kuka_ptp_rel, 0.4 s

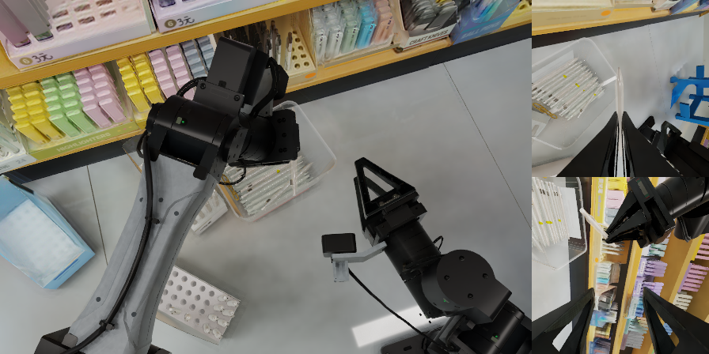R joints 30 35 22 7 21 -96, 277 -184 252, 98 15 -10, 8 16 98, 65. L joints -39 130 138 -71 25 -26, 364 -111 218, 6 -59 -81, -34 -77 54, 8. Camera 150 -3 792, 30 -10 -95, -30 -95 0

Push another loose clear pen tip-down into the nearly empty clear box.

R: GRIP(65.5)
L: PTP_REL {A1 -1.88, A2 2.93, A3 2.68, A4 3.83, A5 4.61, A6 -12.29}
L: GRIP(0.0)
